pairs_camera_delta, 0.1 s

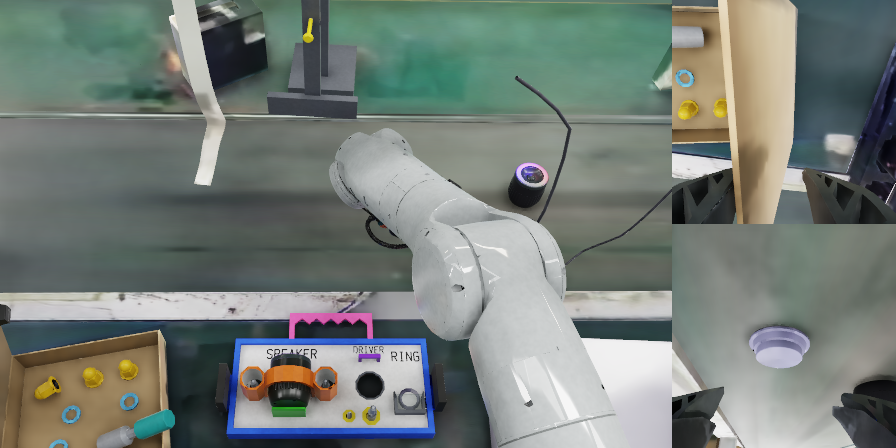R 228 13 973, 70 36 62, -8 -81 58, 68. L -411 135 665, -13 44 89, -98 9 -19, 31. Camera 855, 1 -58 -81

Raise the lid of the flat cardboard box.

R: position x=+0 y=+0 z=+0 rotation rx=+0.0 ry=+0.1 rz=+0.1 grip=+1 | L: position x=-82 y=+23 z=-16 rotation rx=+6.6 ry=+3.6 rz=-8.2 grip=-1
